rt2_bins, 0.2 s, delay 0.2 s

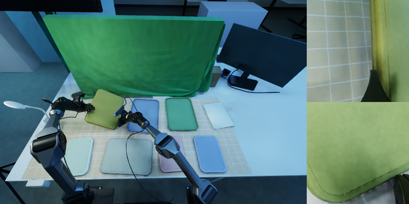R 471 195 20, 34 63 -70, 87 -50 -3, 0. L 482 383 137, 47 -26 -84, -6 -96 26, 47. Camera -43 -36 870, 63 -2 -78, 0 -100 2

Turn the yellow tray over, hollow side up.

0 128 128 129 129 125 130 255 127 120 137 141 124 130 162
